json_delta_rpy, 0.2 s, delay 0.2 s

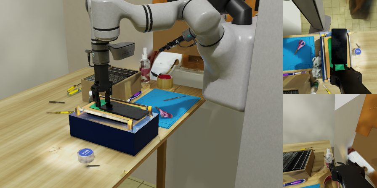R 523 -214 178, 82 15 -56, 18 -98 -1, 64. L 284 354 132, 0 0 -100, -23 97 0, 45. Camera -544 946 555, 68 -63 -37, -68 -73 0

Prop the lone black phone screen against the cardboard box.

{"left": {"position": {"x": -5.1, "y": -0.8, "z": -0.3}, "rotation": {"roll": 0.3, "pitch": -0.1, "yaw": 1.0}}}
